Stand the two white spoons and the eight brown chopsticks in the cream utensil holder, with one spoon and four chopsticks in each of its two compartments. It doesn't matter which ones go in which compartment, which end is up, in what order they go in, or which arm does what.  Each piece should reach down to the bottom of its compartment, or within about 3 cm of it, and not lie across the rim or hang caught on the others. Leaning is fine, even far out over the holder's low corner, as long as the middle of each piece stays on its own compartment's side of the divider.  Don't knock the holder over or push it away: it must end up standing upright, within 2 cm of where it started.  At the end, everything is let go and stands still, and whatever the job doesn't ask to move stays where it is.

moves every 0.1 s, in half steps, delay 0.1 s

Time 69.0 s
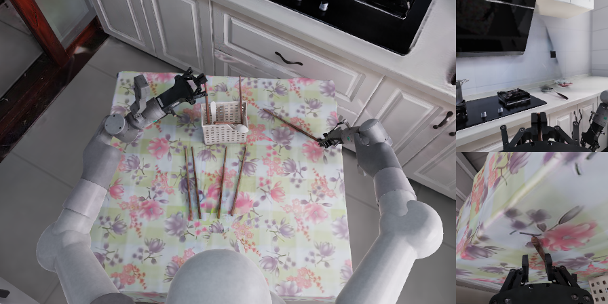C567 R580803394468587537424500435023e591713296 L482719400585476547548498412004e399737296

R496512500 L503558512490502499497
R498510502 L503552512492500499497
R498508502 L505550510494500501497
R498506500 L505544508494502501497
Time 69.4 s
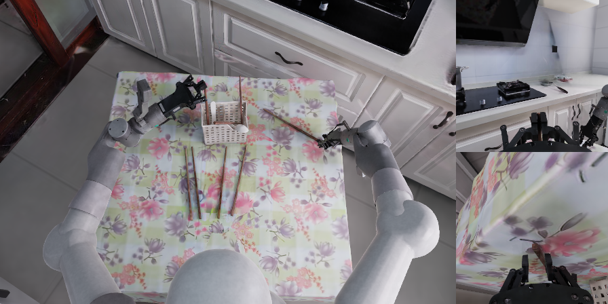C567 R580805394468587537424500435023e590714297 L481730403585478548548493413004e401740296

R498506500 L504536504e520518502
R498502502 L504520502e514516499
R496502500 L504516502
R496504500 L504518502498500498497
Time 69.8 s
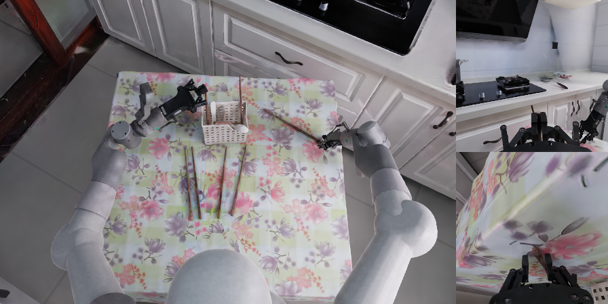C567 R580806394468587537424500435023e589715297 L482736404585479548547491412004e404742297

R498504500 L504514500
R500504502 L504510500
R498504502 L504512500
R496502500 L506508499
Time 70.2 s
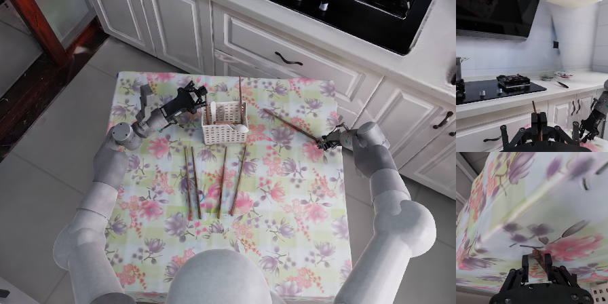C567 R580807394468587537424500435023e589716297 L481739404585479549548490413004e405743297

R498502502 L506508497
R498504502 L504510498498502500497
R498504500 L504514498
R498504500 L506514499
